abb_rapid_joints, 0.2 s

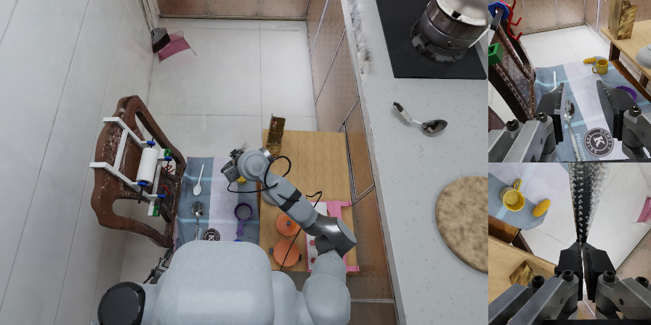R joints -22 72 -16 104 -62 -10 -88, 536 19 326, 51 22 -83, 60 61 52, 6. L joints 152 -70 -34 -136 -6 -26 -3, 181 195 329, 91 -19 -37, -21 -98 0, 28. Camera 28 -34 1420, 41 2 -91, 5 -100 1
T_ROB_R: MoveAbsJ [-22.0,71.7,-15.8,103.7,-61.6,-9.8,-87.5], vmax, fine, tool0;
T_ROB_R: g_MoveTo 6.5;
T_ROB_L: MoveAbsJ [152.4,-69.7,-33.7,-135.6,-6.2,-25.9,-2.7], vmax, fine, tool0;
T_ROB_L: g_MoveTo 27.8;

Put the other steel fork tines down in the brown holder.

T_ROB_R: MoveAbsJ [-16.8,67.1,-12.5,102.5,-51.7,-15.4,-87.1], vmax, fine, tool0;
T_ROB_R: g_MoveTo 0.0;
T_ROB_L: g_MoveTo 28.1;
